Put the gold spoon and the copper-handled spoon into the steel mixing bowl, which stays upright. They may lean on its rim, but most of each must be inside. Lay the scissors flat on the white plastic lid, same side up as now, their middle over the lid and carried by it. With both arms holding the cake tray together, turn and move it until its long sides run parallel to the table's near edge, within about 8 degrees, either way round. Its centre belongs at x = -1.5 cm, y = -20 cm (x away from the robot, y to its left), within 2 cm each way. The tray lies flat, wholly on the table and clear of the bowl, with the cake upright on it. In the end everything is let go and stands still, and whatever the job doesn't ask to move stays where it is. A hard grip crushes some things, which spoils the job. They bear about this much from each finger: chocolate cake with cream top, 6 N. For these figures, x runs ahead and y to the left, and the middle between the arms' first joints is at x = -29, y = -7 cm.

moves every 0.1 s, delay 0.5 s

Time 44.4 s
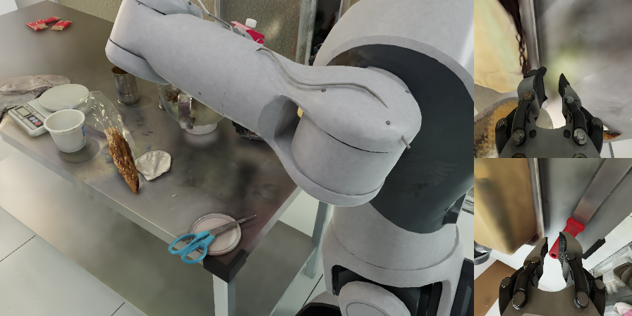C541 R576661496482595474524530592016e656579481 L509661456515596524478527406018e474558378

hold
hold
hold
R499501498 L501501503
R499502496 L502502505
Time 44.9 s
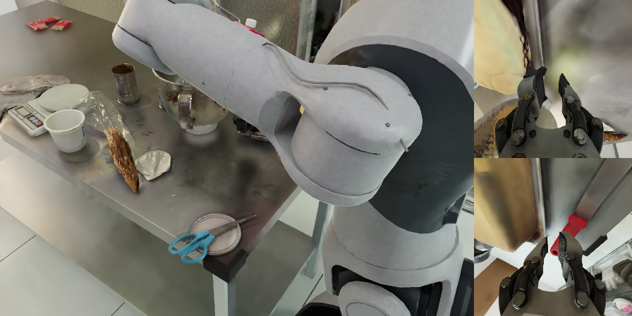C541 R577661495484595474525530592016e656579481 L509661457515596524476528407018e476557381

R499503495 L502503505
R498503494 L503503504
R498503494 L502504504e508496508
R498503494 L503504504e509495509
R499503494 L500503504
R498503494e499494502 L500502505
R498503494e499493502 L501503505
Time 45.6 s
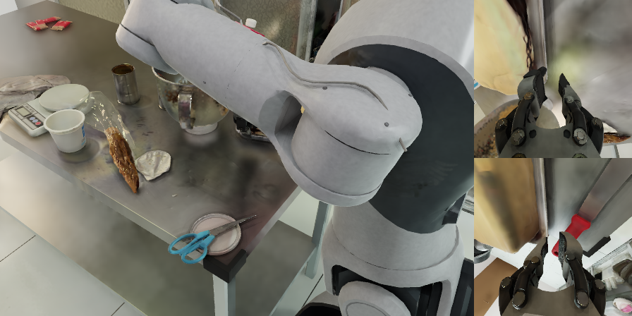C541 R577661494484595474525529592016e656578481 L510662459515596525477528407018e477557382

R499503494500501500500 L502504504
R499503494 L502505504
R499503496 L502504503
R499504496 L502505502
R499505496 L501506502
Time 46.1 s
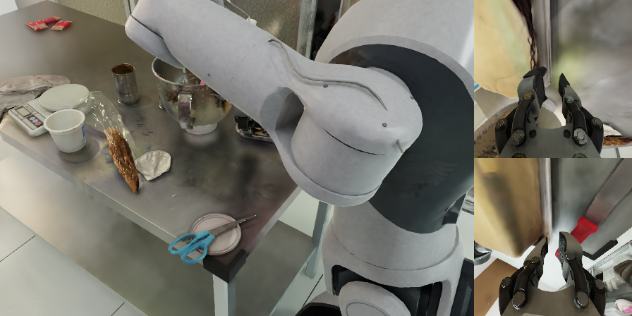C541 R576663491484595474525529592016e656578481 L511663462515596525477528407018e480557385

R499504496 L501505501
R500504497 L501505501
R499505498 L501506501
R500504498 L501505500
R500504499 L501505500
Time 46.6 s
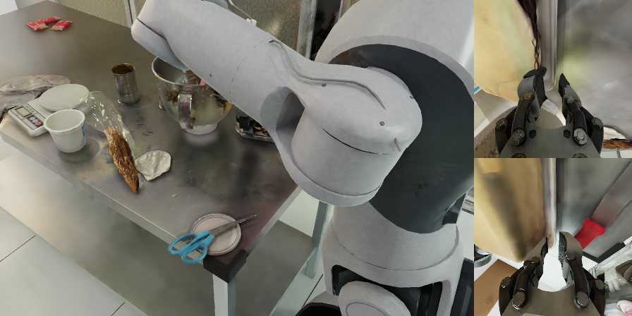C541 R575664489484595474526529592016e655577482 L511665464516596525477528407018e481558387

R500506499 L501506500
R500505499 L501505500
R500505499 L500505500
R499505500 L500506501
R500504500 L501505500
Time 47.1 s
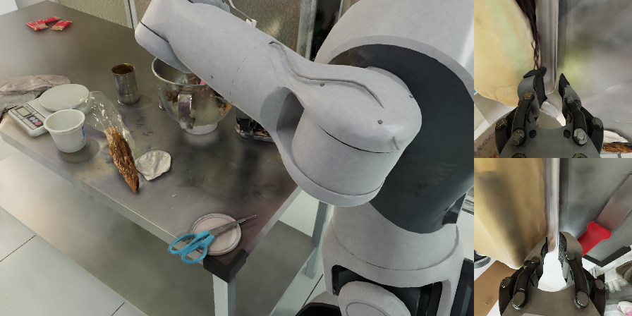C541 R575666488484595474525529592016e655577482 L512666465515596525477528407018e482560388

R501502500 L501503499
hold
hold
hold
R500501501500500500483 L501501500500501501482
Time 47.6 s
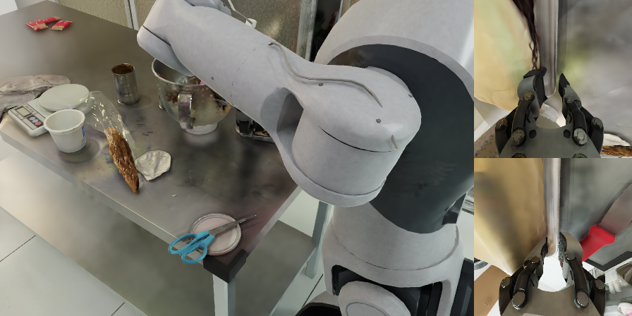C541 R575668487484595474525529592016e654577483 L512669465515596525477528407018e482561388

R500501501500500500483 L500501500500501501482
R500500500500500500492 L500501499499500500492
R500500500500500500492 L500501499499500500493
R500500500500500500492 L500501499500500500493
hold
R499497500500499500492 L501497495499499499492
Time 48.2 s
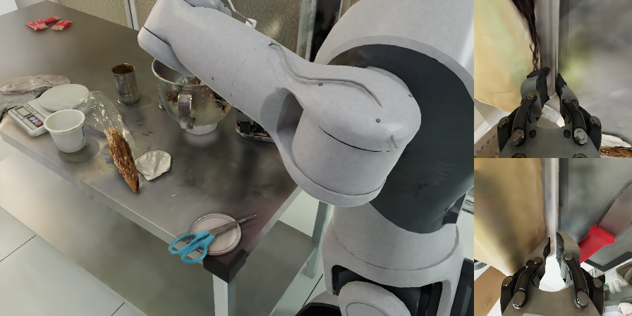C541 R575668487484595474525529592008e654577483 L512669465515596525476528407008e482562389

R499493501500498501492 L502494492499497499493
R498491501500495502492 L503492488499495498493
R495490502501494503492 L502489488500494498493
R494493503501493503492 L502491484500492497493
R493495503501491504492 L504493481501491496493
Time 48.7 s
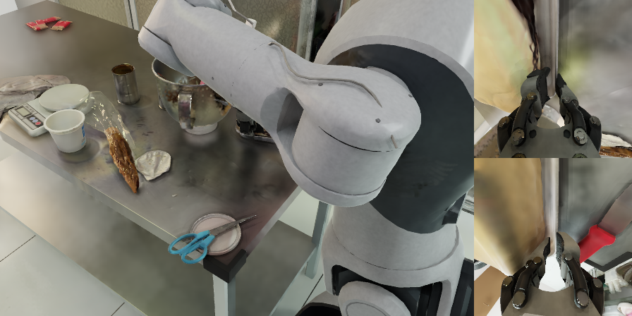C541 R575668487484595474525529592008e654577483 L512669465516596525476528407008e482561388

R491497503501489505492 L506495477501489494493
R489498504501488505492 L507495475501488494493
R486498503501487505493 L507495474501487494493
R484498503501487505493 L508495474501487493493
R481498502500487505493 L507496476501487493493
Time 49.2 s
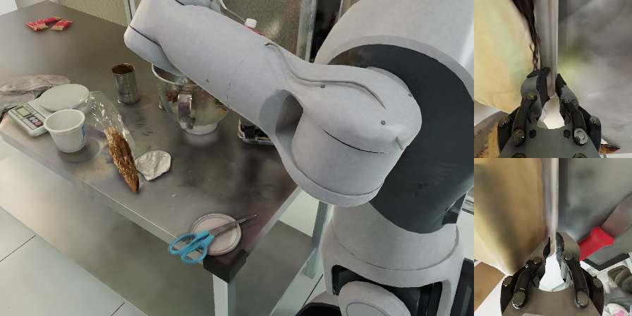C541 R574665487484594471512531594008e654577484 L515667455517595525489527404008e477559382

R480498502500486506493 L507497476501487493493
R478498501499486506493 L508497477502486493493e484511472
R477498500499486505494 L508497478502486494494e485513472
R475499500499486505494 L509497480503486493494
R473499500498486505494 L509497482503487493494
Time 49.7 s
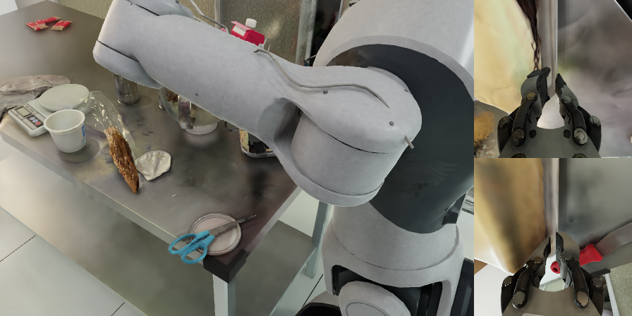C541 R568665487483593468488530595007e649578488 L519666442522593530514527405007e469559371

R472498499498486505495 L508498483503487494495
R472498499498486505500 L507500481502487494500
R473499500498488504500 L507501482502488494500
R500500500500500500500 L500500500500500500500
R500500500500500500500 L500500500500500500500
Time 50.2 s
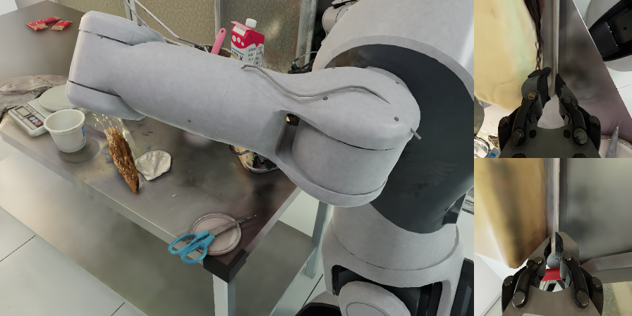C541 R557665487484591462462530588000e640579495 L523665431524589540540528413000e463564360

L498497503502497500500
R494500501 L501500496
R499499501 L500500500
R499499500
hold
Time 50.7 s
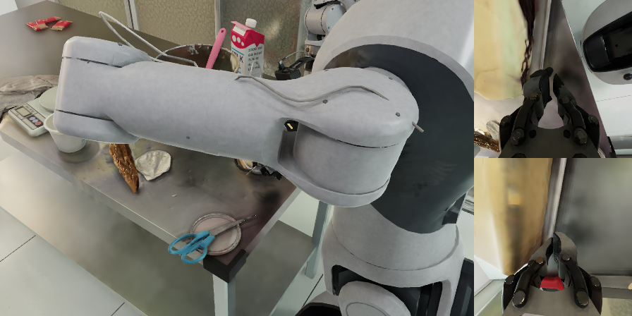C541 R551665487485589458451530581000e631579500 L524665427523586545552529419000e461567353

R502495501500502502516 L499496502500502499517
R505492502500505505516 L498493503499503498517
R507493503499506506513 L496493505499504498513
R509496503499507506500 L496496506499505499500
R509498502499507506500 L496498505499505499500
R510500501499506506500 L497498505499505498500
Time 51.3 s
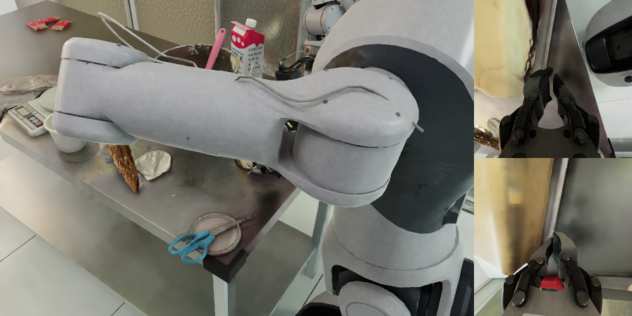C541 R550665487484589457449530581002e633579499 L525665426525586545552527419002e461566353

R510501501499506505500 L497499505499505498500
R510500501499507505500 L496499506499505499500
R507500501499504503500 L498499505500503499500
R507501500499503503500 L498498504500503499500
R505500501499504504500 L499499503499504499500
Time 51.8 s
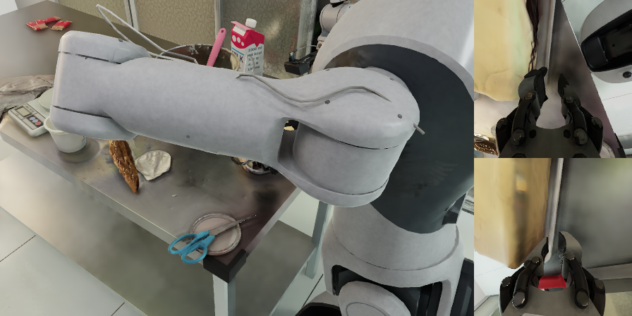C541 R553662488469586459455525586015e642578494 L524664427531586540546523414015e461564353

R507501500499504503500 L498499504500503499500
R507500500500504503500 L498499504500503499500
R507500500499504504500 L498499503499504499500
R506500501499505504500 L498499504499504499500
R504501500499503502500 L499498504
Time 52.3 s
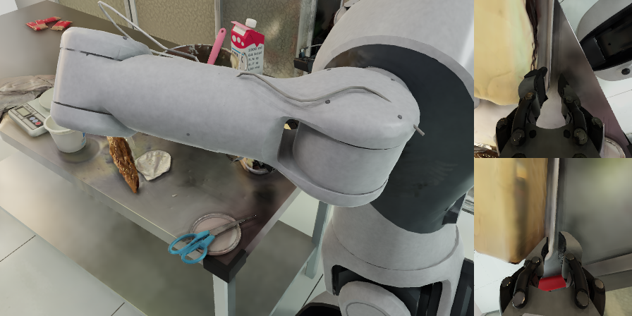C541 R556662489460583461461523589015e649578489 L523664429536586536540520411015e461564354

R502500499 L499498503
hold
hold
hold
hold
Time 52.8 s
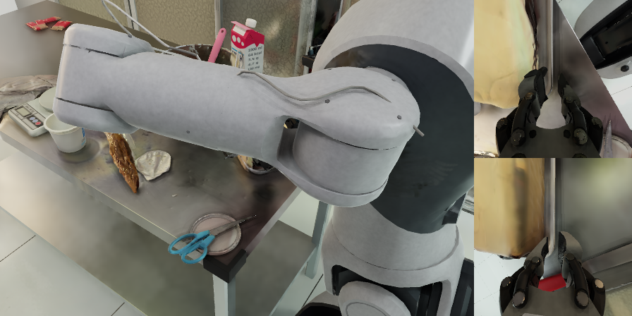C541 R559662490453580463465522591015e653577484 L522664430539586533536518409015e462564355

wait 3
R501503499 L500502501
R501505499 L500505501
R501507499 L500507501
R500507499 L501507500
R501507499 L500507501
R501507499 L500508501
R501507500 L500508501
R501507500 L500508500
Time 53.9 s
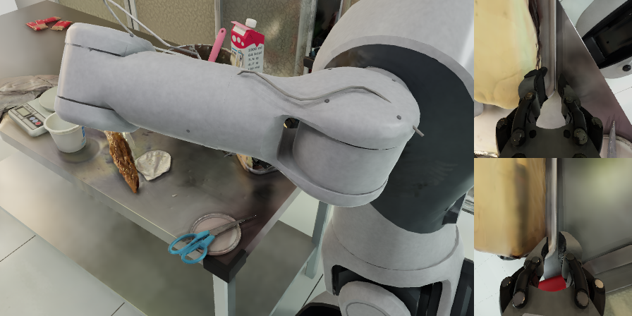C541 R559663489452579462465522591015e653577484 L522664431539586533536519408015e462564356

R501507500 L500507500
R501507499 L500507500
R500505500 L500505500
R500502501 L500503499
L500502499
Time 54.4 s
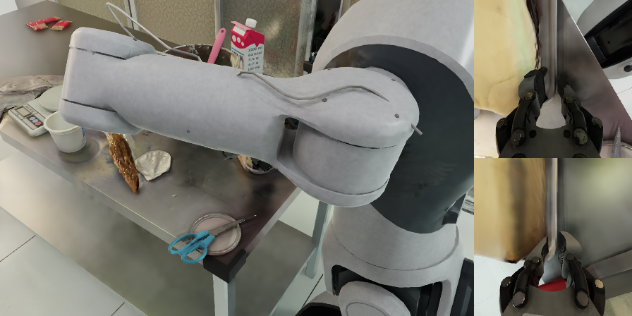C541 R559666488452579462465522591015e653578485 L522667432539586533536519408015e462566357

L500502499
L500502499
L500502499
hold
hold
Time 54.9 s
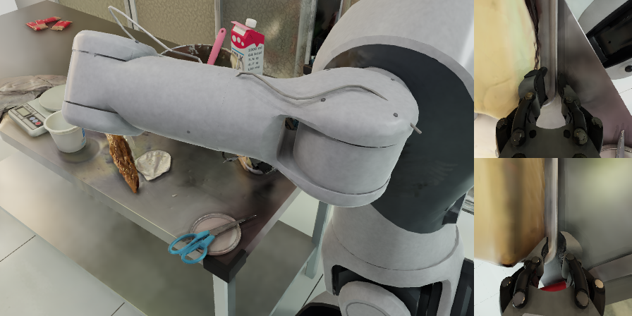C541 R559668488453579462465522591015e652578485 L522669432539586533536519408015e462567358

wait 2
R500500500501500499485 L500500500501500500484
R500500500501500499485 L500500500501500500484
R500500501500500500491 L501500498500500500492
R500500500500500500491 L501500499500500500493
R500500500500501500491 L500500499500500500493
R500500500
hold
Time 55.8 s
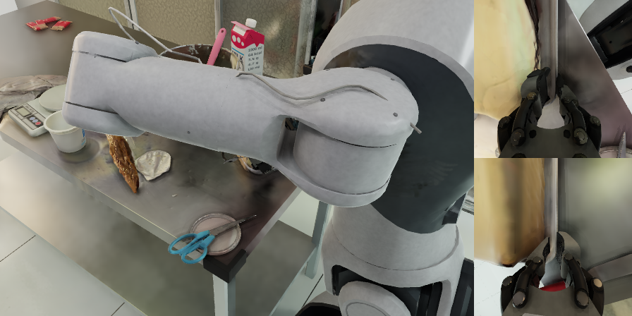C541 R559668488453580463465522591010e652578485 L522669432539586534536520409007e462567358

hold
hold
R500497500 L500497499
R499494501500499500491 L500494499500499500493
R494493502501496500491 L500492498500497501493
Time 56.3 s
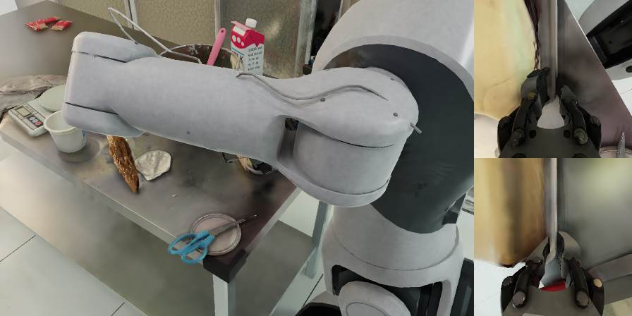C541 R559668488453580463465522591010e652578485 L522669432539586534536519409007e462567357

R489492504501495501491 L498492498500495501493
R484494504501493501491 L498494495501492501493
R481496505501491501491 L499495494501491501493
R478497504501489501491 L501497491501490500493
R476498504501488500491 L502498491501489500493
R475498503501488500491 L503499490500488500493
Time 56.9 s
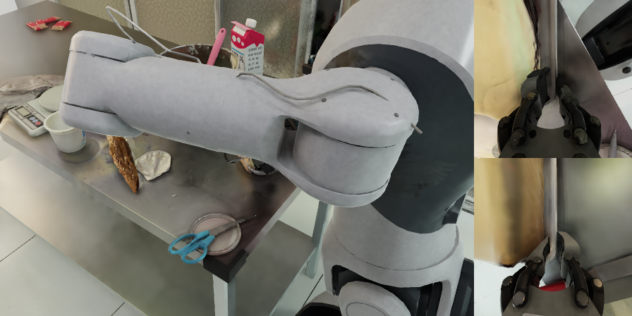C541 R558666487455580460462523590010e650578487 L523667430538586534539518410007e462567356

R474498502501488501491 L503499491500488500493
R474498501500488501491 L503499491500488500493
R473498501500487501491 L504498492500488500493e498512489
R474498500501488501491 L504498493500489500493e499513491
R475498500501489501491 L504499494501490500493
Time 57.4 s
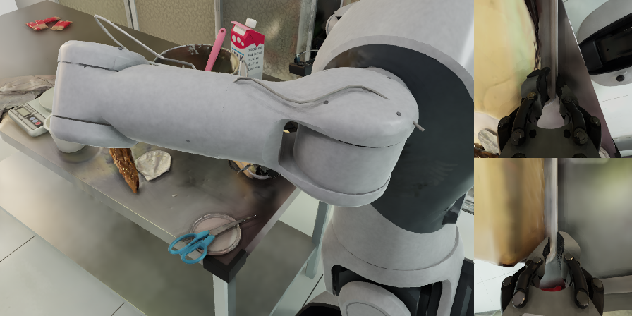C541 R549666488463580453447523581009e639579496 L524666425531586541555519419008e460568351

R484498501501493501491 L502499497501494500493
R486498500501495501491 L502498498501495500493
R486498500500494500491 L502498498500494500493
R488498500500495500491 L502498498500495500493
R490496502501496501491 L502498500501496500493
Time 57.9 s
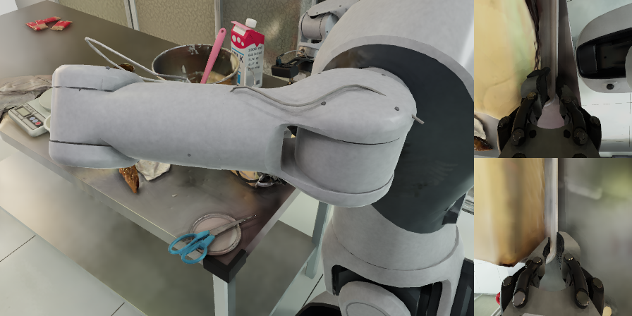C541 R538666487473580446431523569009e624579503 L526667421522586546570519431008e460572347

R490497501501496501491 L501499500501497500493
R492498501501496500491 L501499500501497500493
R493499501501497500491 L501500501
R493501501501497501492 L501502501501498500493
R495503501 L501504501
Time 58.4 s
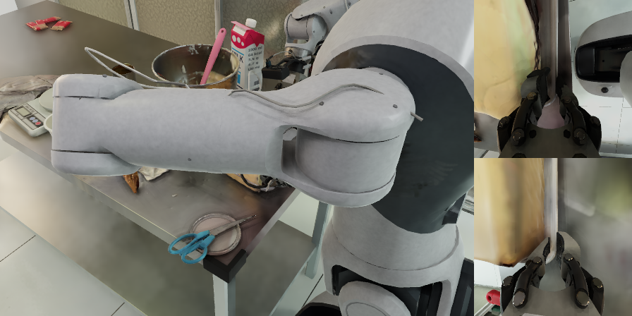C541 R533666486477580444426523563009e614576506 L527667419518586548576519438008e460574346

R498505501 L501505501
R499503501e494496500 L500502502
Re495495500
R499499502 L500499502
L500499502
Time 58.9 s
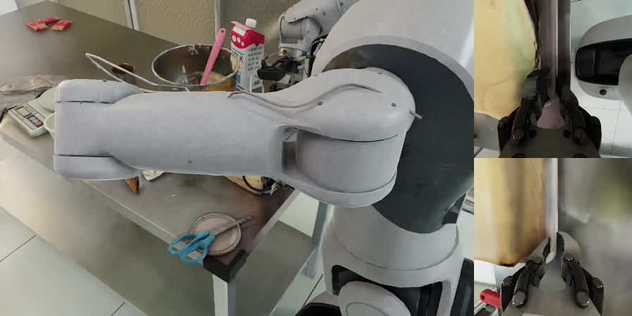C541 R530667486480580444423522560009e608573507 L527668419516586549578519441008e460576346

L500499502
hold
hold
R499499501500500500514 L500499501500500500514
R499499500500500500506 L500499501500500500509
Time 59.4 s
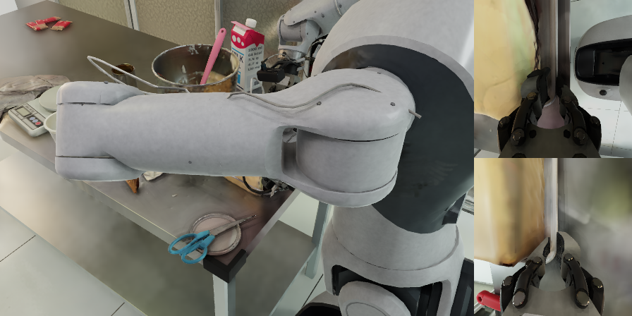C541 R530668486480580444423522560009e606572507 L527669419516586549578519441007e460577347

L500499501500500500506
R501500497
R500493498e497490500 L500491499
R500487499e498486499 L501483498
R501478506 L496476493504501497500
R505474510 L490473489508502495500
R508471516 L483474485510501493500
R511472519 L483476484510502493500
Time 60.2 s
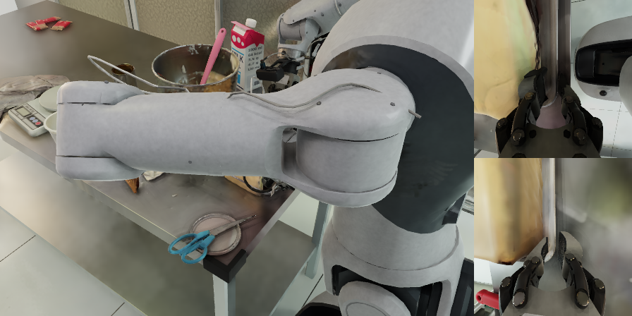C541 R530667487479580444423522560015e605569507 L528667419516586549578519441016e460575344

R512472521 L481478484509501493500
R512473522e472456480 L482477485509501492500e520496433
R508484515e481474486 L488487491506500496500e515501458
R505496508 L493496497502498499500
hold
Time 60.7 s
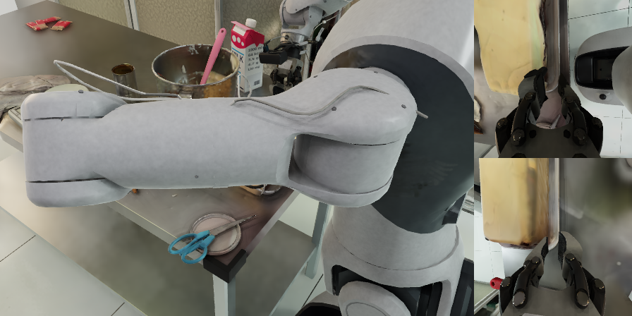C541 R532654491478579442423522559015e600554504 L524654414527576559577519440016e460570326

hold
hold
hold
hold
hold
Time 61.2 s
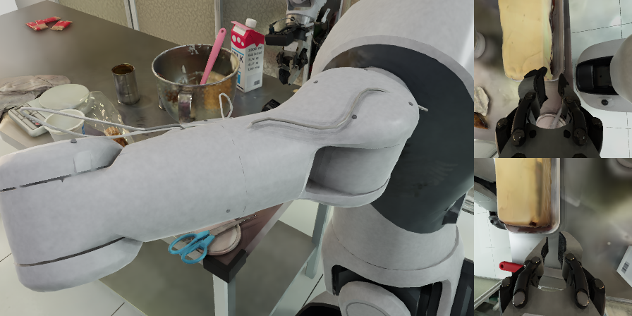C541 R535647497479580444423522560015e593541499 L519648410532569565578520441016e465568308

hold
hold
hold
hold
hold
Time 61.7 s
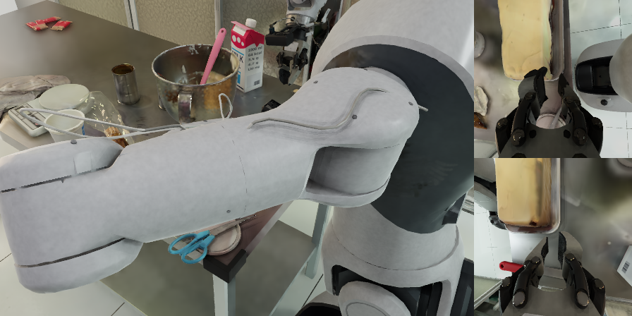C541 R535648497479580444423522560015e593541499 L519648410532569565578519441016e465568307

hold
hold
hold
hold
hold
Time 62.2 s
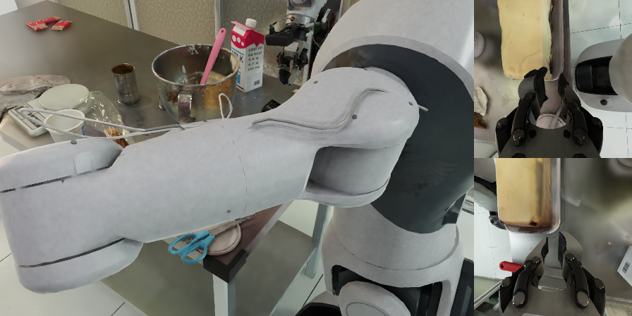C541 R535648496479580444423522560015e593541499 L519648410532569565578519441016e465568307

hold
hold
hold
hold
hold
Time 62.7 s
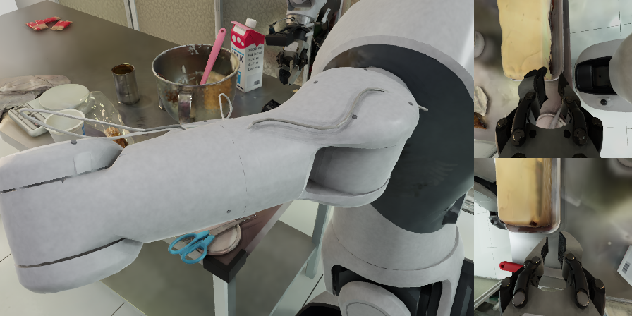C541 R535648496479580444423522560015e593541499 L519648410532569565578519441016e465568307

done
